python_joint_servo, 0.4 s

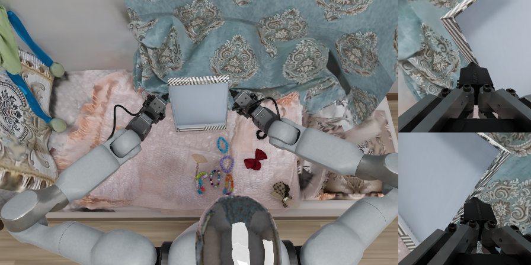R joints 10 39 -68 102 56 -8 17, 628 -53 306, 77 52 -36, 63 -67 38, 0. L joints 5 -24 50 -107 -50 8 -12, 615 187 306, 84 -41 -36, -53 -76 -38, 0. Camera -25 53 1427, 39 1 -92, 0 -100 -1
right.servo_j([0.176, 0.673, -1.182, 1.781, 0.971, -0.147, 0.291])
right.gripper.move(0.000)
left.servo_j([0.095, -0.426, 0.870, -1.861, -0.874, 0.148, -0.216])
left.gripper.move(0.000)

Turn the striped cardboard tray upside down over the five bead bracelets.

right.servo_j([-0.040, 0.592, -1.213, 1.807, 0.622, 0.115, 0.567])
left.servo_j([0.242, -0.558, 0.922, -1.791, -0.528, -0.109, -0.417])
